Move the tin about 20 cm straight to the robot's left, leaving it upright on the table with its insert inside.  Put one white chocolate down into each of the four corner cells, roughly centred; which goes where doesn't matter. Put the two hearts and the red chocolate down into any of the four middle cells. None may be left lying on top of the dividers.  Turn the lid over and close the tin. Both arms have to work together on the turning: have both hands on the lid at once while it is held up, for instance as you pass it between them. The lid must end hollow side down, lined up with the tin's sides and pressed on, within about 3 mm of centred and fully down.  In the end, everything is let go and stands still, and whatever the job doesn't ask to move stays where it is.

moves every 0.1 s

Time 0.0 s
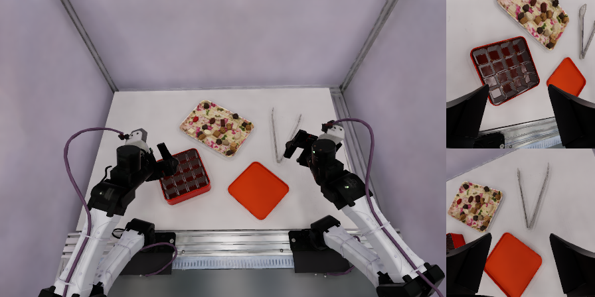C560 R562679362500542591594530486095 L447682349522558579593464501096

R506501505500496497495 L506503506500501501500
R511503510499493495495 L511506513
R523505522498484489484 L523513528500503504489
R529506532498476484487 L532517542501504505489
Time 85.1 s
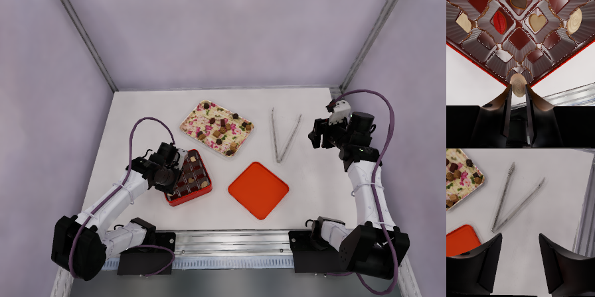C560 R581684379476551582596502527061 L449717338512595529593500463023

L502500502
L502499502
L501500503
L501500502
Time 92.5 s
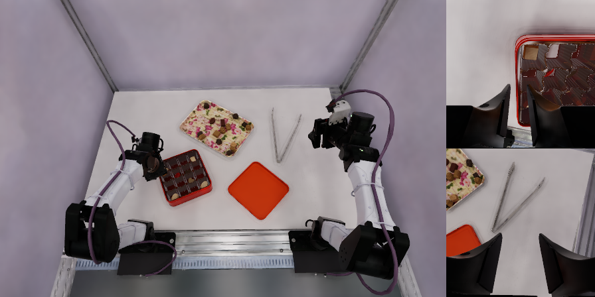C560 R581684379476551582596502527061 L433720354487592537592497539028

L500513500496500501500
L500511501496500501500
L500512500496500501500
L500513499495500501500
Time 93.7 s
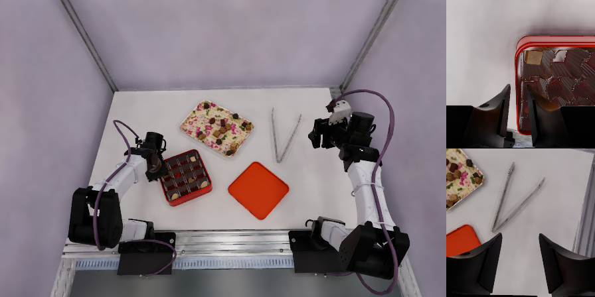C560 R581684379476551582596502527061 L433726355486594531592501539028

L500502498
L500501498
L500501498
L500501498
L500501498
L500501498
L500501498
L500501498499500500472
L500501498499500500472
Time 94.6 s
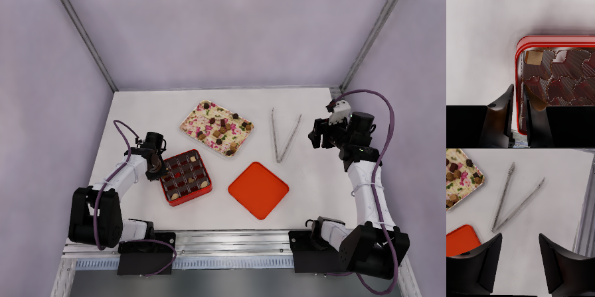C560 R581684379476551582596502527061 L433726355486594531592501540013

L500501498499500500483
L500501498499500500493
L500501498499501500492
L500501498499501500492
L493498498
L485495499
L469496499
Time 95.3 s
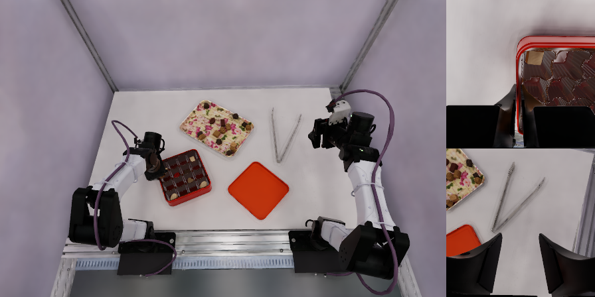C560 R581684379476551582596502527061 L431726355486594530591500541008

L455496499
L447496499
L445496500501504501492
L447496502502506501492
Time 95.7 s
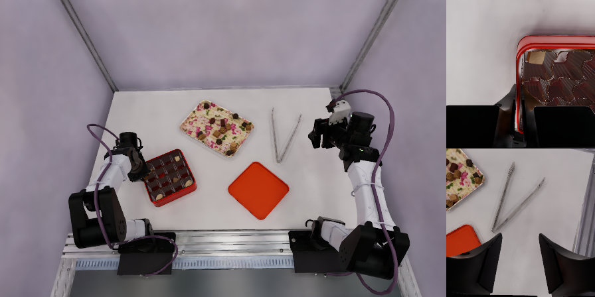C560 R581684379476551582596502527061 L414726353485595528589501545008

L447497505502507500492
L446497508502508501492
L443497510502508501492
L442497509503508502492
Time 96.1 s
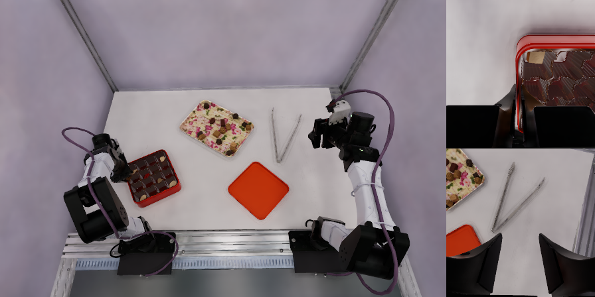C560 R581684379476551582596502527061 L398726353487595527589499545008

L442497509503507502492
L451497509503507503492
L460497509503507503492
L475497509503507503492
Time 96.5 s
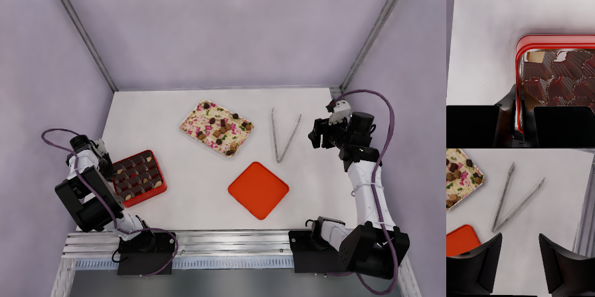C560 R581684379476551582596502527061 L385726353488595528590499543008

L484497508503505502492
L490497508503504502492
L491497508503503502492
L491497507502503502492
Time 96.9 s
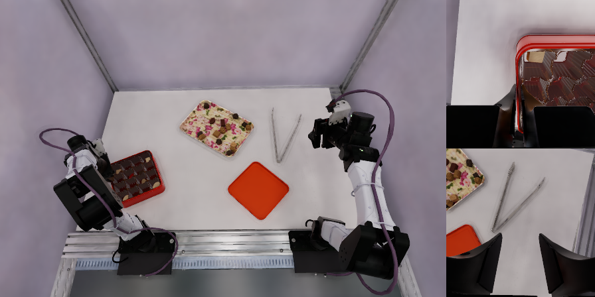C560 R581684379476551582596502527061 L384726353488595528591499541008

L491497507502503503492
L492497507502502502492
L493497506503501502492
L493497506503501502492
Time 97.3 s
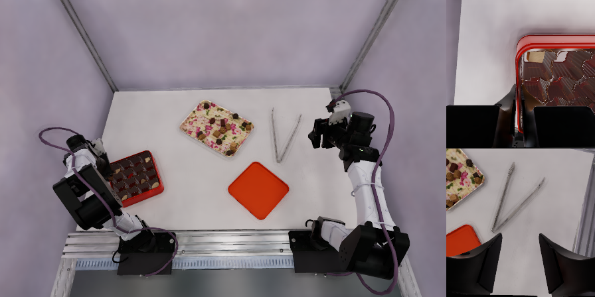C560 R581684379476551582596502527061 L383726354488595528592500540008

L495497505502500502492
L496497505
L496497505
L497497504
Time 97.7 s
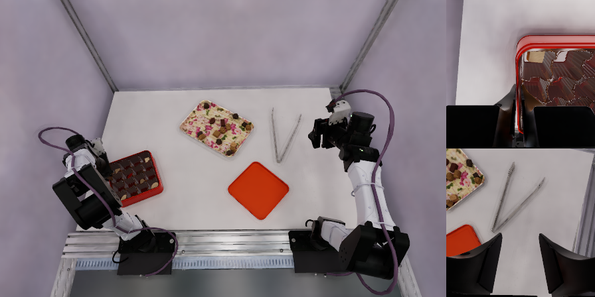C560 R581684379476551582596502527061 L382726354488595529592500539008

L498497504
L498497503
L498497503
L498497503
L499497503
L499497503
L499497502
L499498502
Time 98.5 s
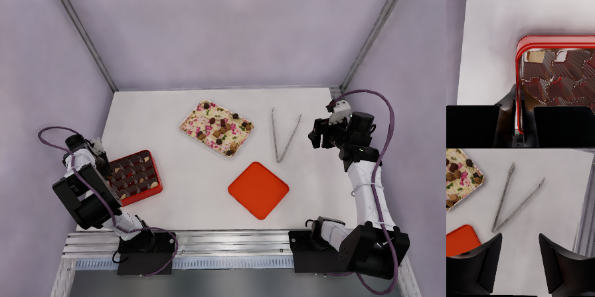C560 R581684379476551582596502527061 L382726355487595530592500539008

L500498501
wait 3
L501499500501500500514
L501499500501500500514
L501499500500500500513
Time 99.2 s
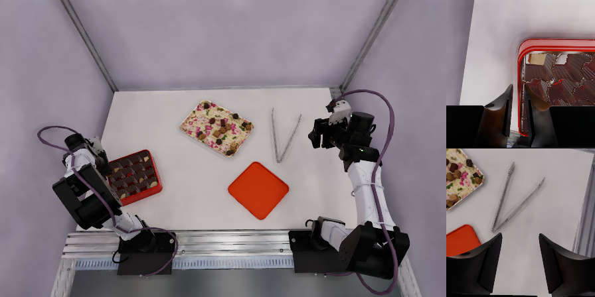C560 R581684379476551582596502527061 L380725356485594531592502540020

L504500496
L506501494498501498500
L506502493498501497500
L506502493498501497500
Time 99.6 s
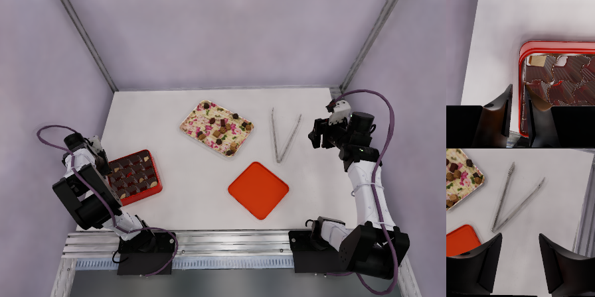C560 R581684379476551582596502527061 L380725356484593532592502540021

L506493494498501497500
L506483495498501498500
L511462497499502498500
L516446500500503499500
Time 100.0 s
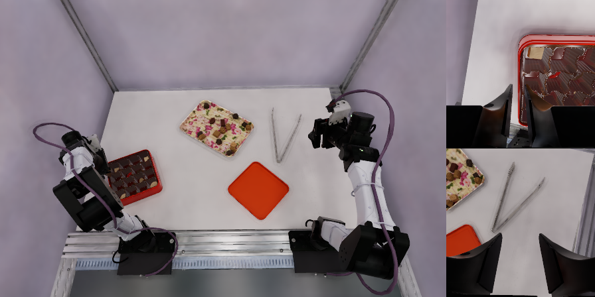C560 R581684379476551582596502527061 L381718355485594531592502540021

L542457498501510498500
L569478495500516497500
L589501490497519495500
L594514487495519495500
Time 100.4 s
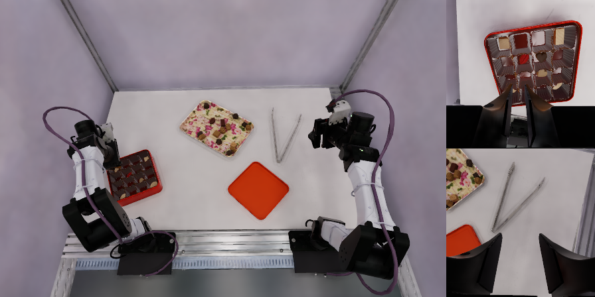C560 R581684379476551582596502527061 L400707357490592539597501522021

L589518488495517495500
L584518490496516497500
L581516491498514498500
L579515493498514499500
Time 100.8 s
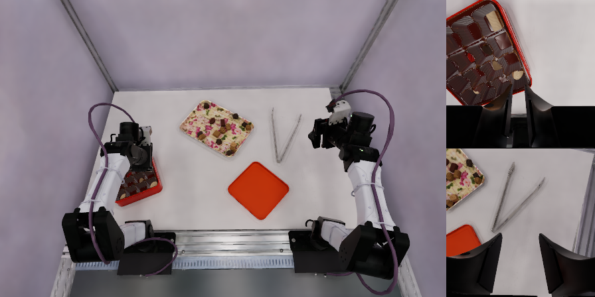C560 R581684379476551582596502527061 L429709356503592539600498497021

L578515495499513499500
L577514499501512500500
L577516501501512500500
L578516503501512501500
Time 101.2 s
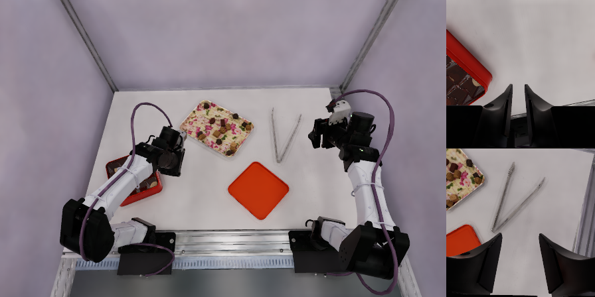C560 R581684379476551582596502527061 L456711352512592537597497475021

L579512507503512500505
L583506512505513499505
L585504513506513498500
L585506512506514498500
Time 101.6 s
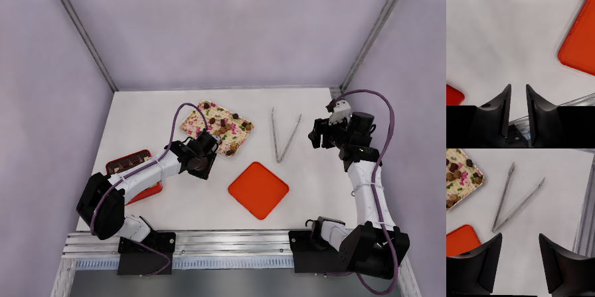C560 R581684379476551582596502527061 L482713352519592535590497457025

L585509511505515499500
L585510510505516499500
L575521519505517499500
L564533526505518499500
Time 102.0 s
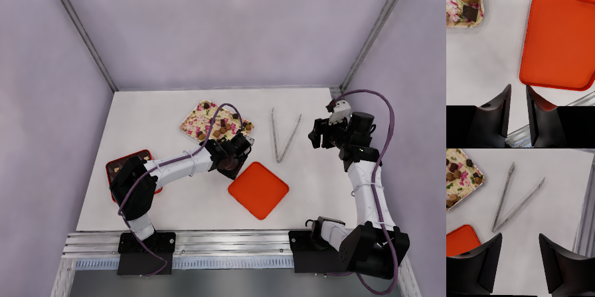C560 R581684379476551582596502527061 L507716354527590533581497441025

L541538528504515500500
L528536527504513500500
L516522519503509499500
L512510516503506497500
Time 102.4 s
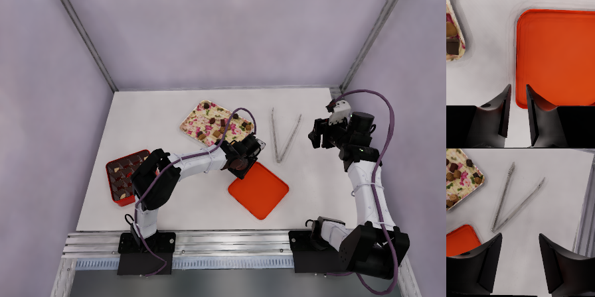C560 R581684379476551582596502527061 L514725359529590532574500433025

L509504512503504497500
L507504509502503498500
L506505507
L505506506
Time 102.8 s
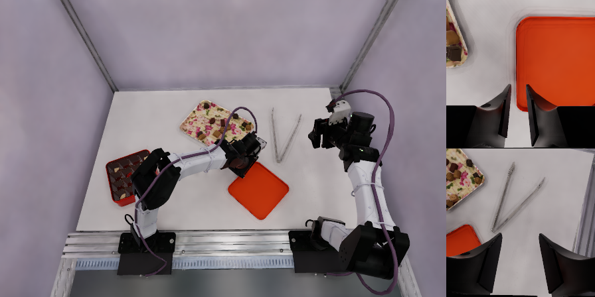C560 R581684379476551582596502527061 L516725360531589532573499432025

L504506506
L502506504
L500504502
hold
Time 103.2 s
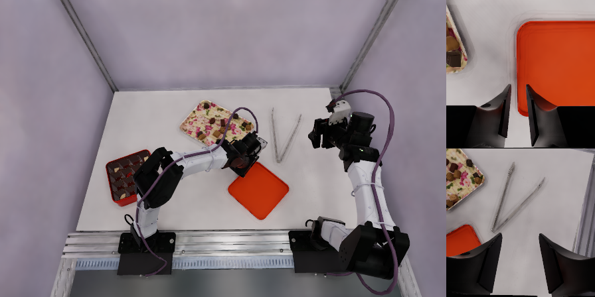C560 R581684379476551582596502527061 L516726362532589532572500431025

hold
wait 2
L500505500
L499510500500500502500
L499515500499500503500
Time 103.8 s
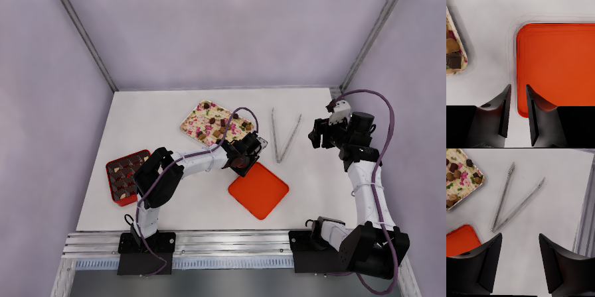C560 R581684379476551582596502527061 L517727362532589533572499431025

L497518500499500504500
L497517500499500504500
L498512500
L498510501500499502500
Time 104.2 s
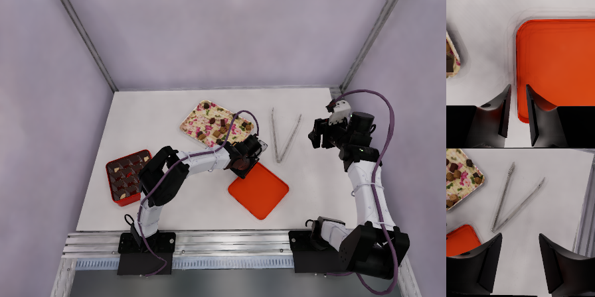C560 R581684379476551582596502527061 L517731362530590531572500431025

L498510501
L497512500500499503500
L497511500500499503500
L496509500500499503500
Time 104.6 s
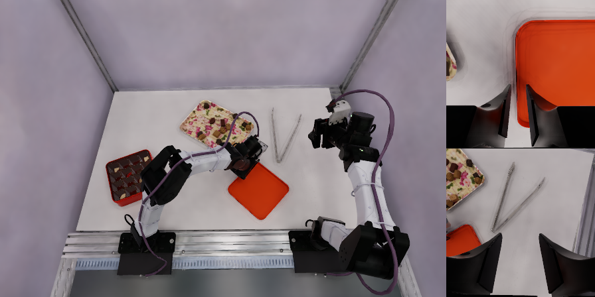C560 R581684379476551582596502527061 L517734362529591530572500431025

L497505500
L497503500
L497502500
L497502500
L497502500
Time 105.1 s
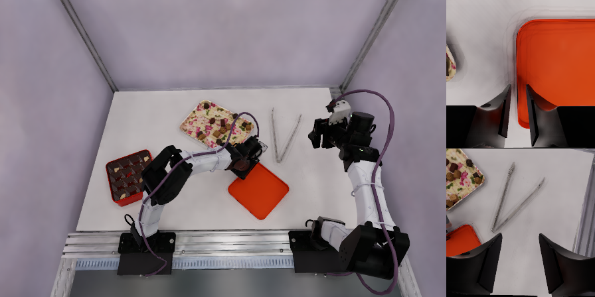C560 R581684379476551582596502527061 L517734362528591531572501431025

L498502499
L498502499
L499502498
L499502498
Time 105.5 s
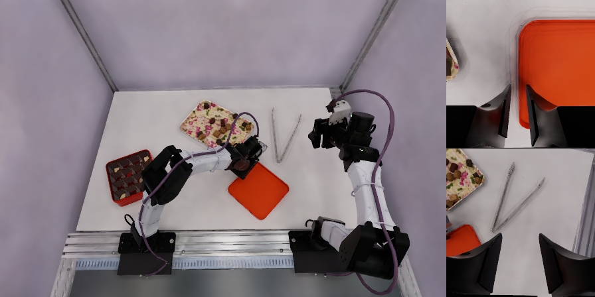C560 R581684379476551582596502527061 L516734362527591532572502431025

L499502498
L499502498
L499501499
L499501499
hold
L499501499
L499501499
L499501499499500500474
L499501498499500500474
L499501498499501500484
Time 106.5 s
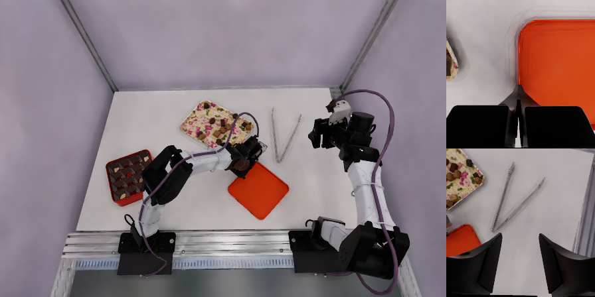C560 R581684379476551582596502527061 L516735362527591532572502431002

L499501498
L499501498
hold
L499492499501500499499
L499483499503500497499
L498462499506500493499
L498441500509500489499
R492498500499498502500 L485426510514497484499
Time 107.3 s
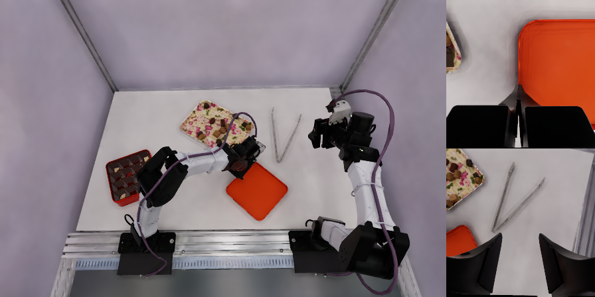C560 R581684379476551582596502527061 L514730361530590533573501431002

R483497501499496504500 L475418521518494480499
R465495502498493508500 L456431531519490479499
R449492503497490512500 L445444541519488480499
R434488504496487516500 L442454545518487480499
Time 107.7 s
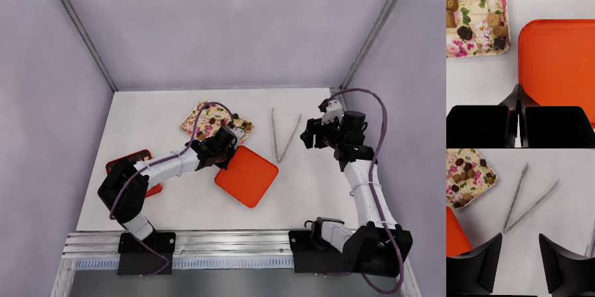C560 R571685379467552579594508534061 L498713368537579549581499441002

R428483506495486518500 L445457544519489480498
R424480507496486520500 L448453543520490479498
R422478507496486521500 L449450543522491478498
R421478507497486522500 L449447544523492478498
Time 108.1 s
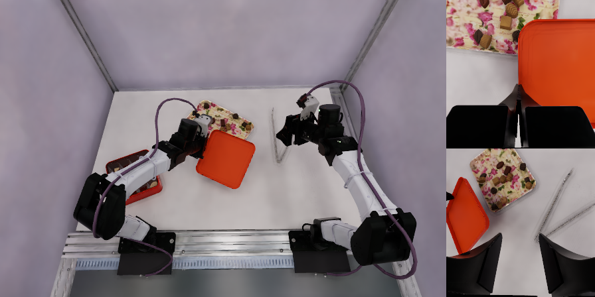C560 R548683380447551568584526547061 L476707379537567565589493456002

R421475508497486523500 L449447543524492479498
R421473510498486523500 L449447542524493480498
R420471510498486523500 L449447541524493480498
R419469510498485523500 L452447539524494481498
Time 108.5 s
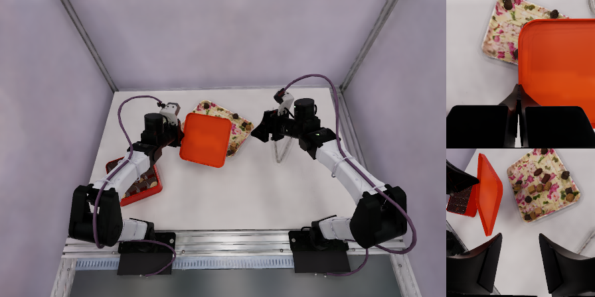C560 R524681381429543555570544556061 L454699391535551579594484469002

R418468509498485524500 L455447537524495482498
R423468508499486523500 L469452529521497485498
R428469506499486522500 L479459523518499488498
R444471505500489519500 L494470515513502492498
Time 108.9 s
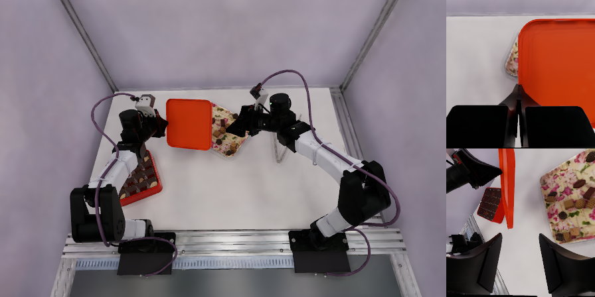C560 R502678382415532542553559561061 L441691399532535588594477475002

R456472505502491516500 L501476510510503494498
R474475503503495511500 L504478507509503496498
R484478503504496508500 L504479506508503497498
R491481502504498506500 L502480505508502497498
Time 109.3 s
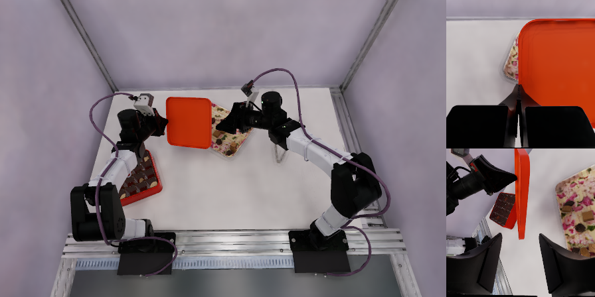C560 R494675383411525538545564562061 L442689400535533588593475473002

R493484502503498504500 L502481505507502498498
R494487502503498503500 L501482505507501498498
R494488501503498503500 L501486504505501499498
R495491501502498502500 L500489503504500499498
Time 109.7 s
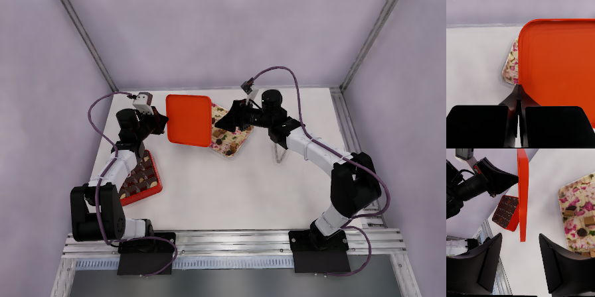C560 R494672384410522538543564564061 L442687401536528589592474470002

R497495500 L500492502
R498498500 L499494501
L499496501
L499497500
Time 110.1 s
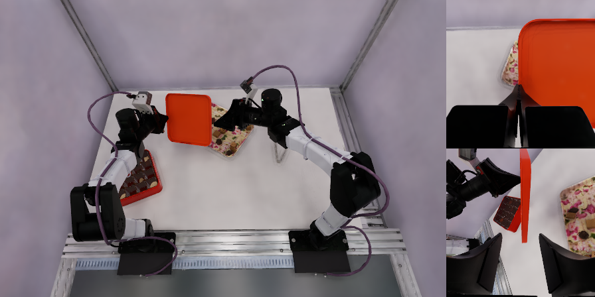C560 R493671384409521537541564565061 L442686401537527589592474470002

L499497500
L499497500
L499497500
L499497500
L499497500
L499497500
L499498500
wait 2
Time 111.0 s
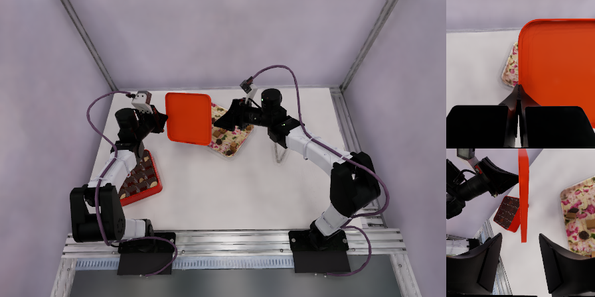C560 R493671384409521537541564565061 L442685401537526589592475470002

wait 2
R494503503
R488505505
R483507508501500500500
R483508509
R486505510
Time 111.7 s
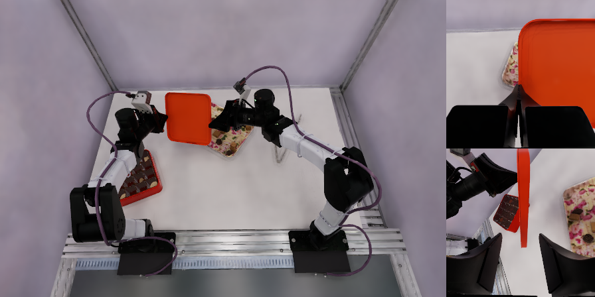C560 R488675384409522534540564565061 L442685401536526589592475470002

R489500510502501501500
R491497510503501501495
R492497509503501502495
R493499508503502501500
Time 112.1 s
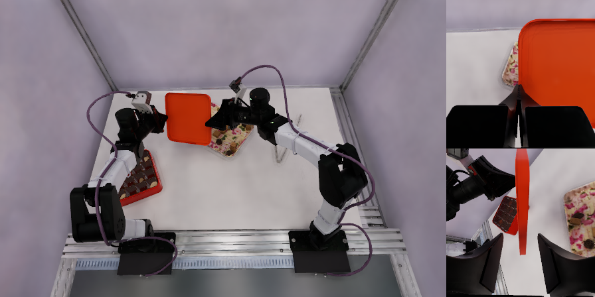C560 R484675386408522534539564566056 L442685401536526589592475470002

R492501507
R493500507
R496498507
R499497506
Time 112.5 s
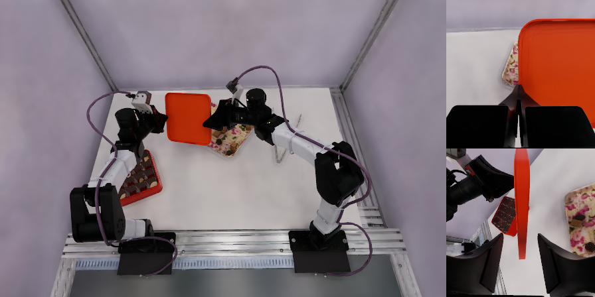C560 R482676387408522534540564566056 L442685401536526589592475470002

R500496505
R500496505
R500496504
R500497503
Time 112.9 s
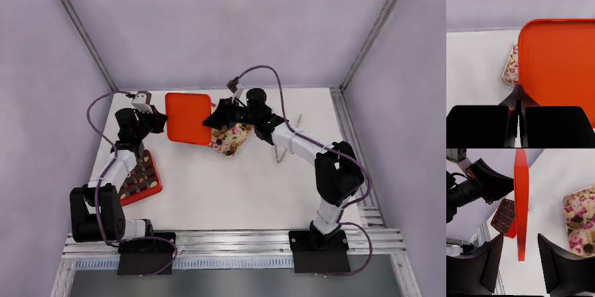C560 R482676388409521536540563567056 L442685401536526589592475470002

hold
hold
hold
hold
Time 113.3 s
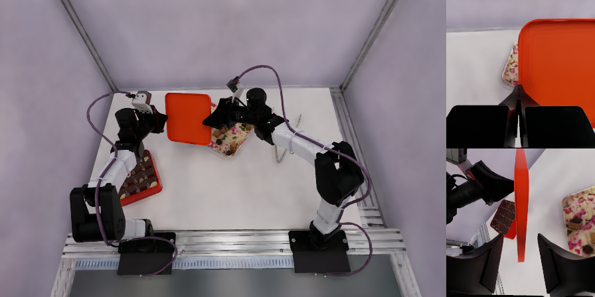C560 R482675388409520536541562567056 L442685401536526589592475470002

R500501499499499500460
R500501499499499500460
R500501499500499500460
R500502499500499500482
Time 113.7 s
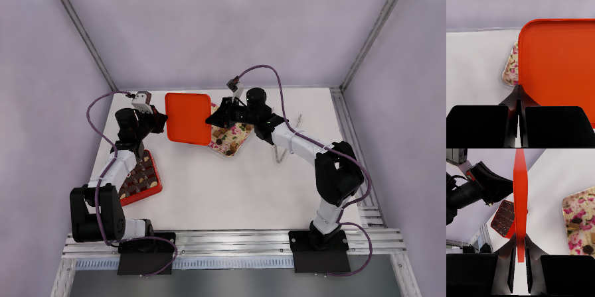C560 R482675388409520536541563566013 L442685401536526589592475470002

R500501499500499500488
R500501499500499500488
R500502499500499500488
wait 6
R500501498
hold
R500501498
hold
hold
hold
hold
L501500500500501500522
L501500500500500500522
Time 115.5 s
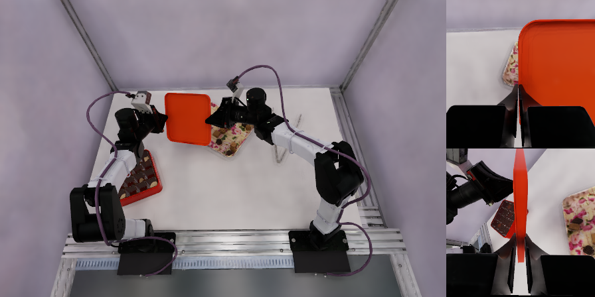C560 R482675388409520536540563567013 L442685401536526589592475470013

L501500500500500500519
hold
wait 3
L496495495
L493490489
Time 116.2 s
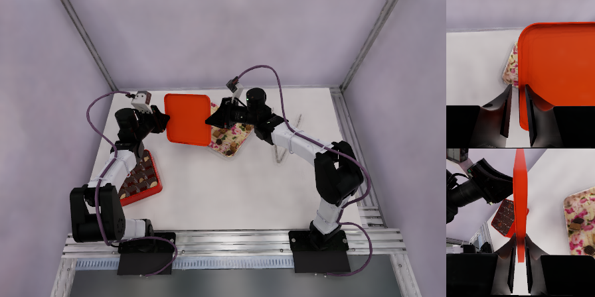C560 R482675388408520535539563567013 L442685401536526590592475471023

L481481480497499502505
L470475473493498502505
R498501501505499500490 L452476475484496506516
R495503500510498501490 L442483479476495508513
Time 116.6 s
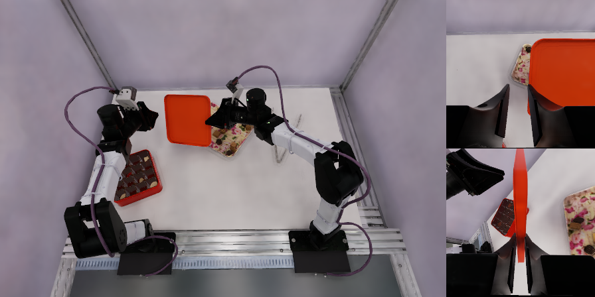C560 R482676388408520535539562568013 L430672397529529591595477477035

R488506498522494502490 L437500475468494509521
R480508496532490504490 L437521467461493508513
R472508494543487505490 L441541454456493507521
R468506492550485506490 L443545445455493507513
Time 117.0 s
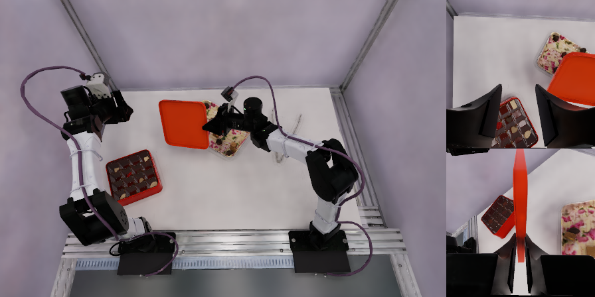C560 R477683386405512530532545584013 L407668393514553584598484494059

R468502492555484507490 L444542440456492507521
R469497493558483509490 L443536438458492508513
R470495493559483510490 L447532441461493507518
R471496492559483510490 L451530443463493506510
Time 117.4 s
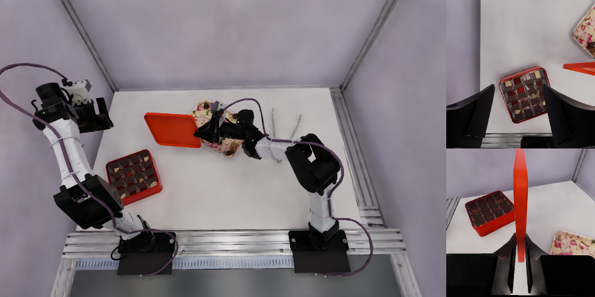C560 R469690383401498514514503599013 L388674380499577563599493510081

R470495491559483510490 L464525451469495504511
R469491491560483511490 L474521459474497503505
R467485491561483512490 L488516470481499501500
R468486491561483512490 L496512479487501499500
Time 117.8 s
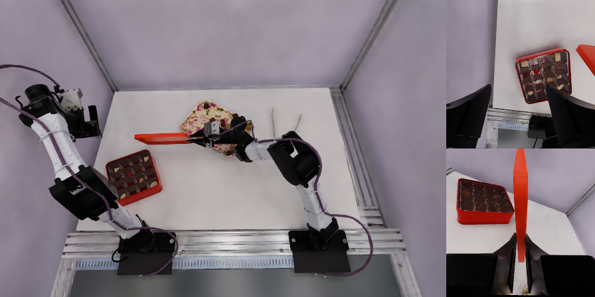C560 R460695380401490491497455589013 L379677372492588547599501515088

R469490489560484511490 L501510485491501498500
R469496489559484510490 L502509488493501497500
R464504486554485509490 L501508490494500497500
R459510483550485507490 L501508491494500497500
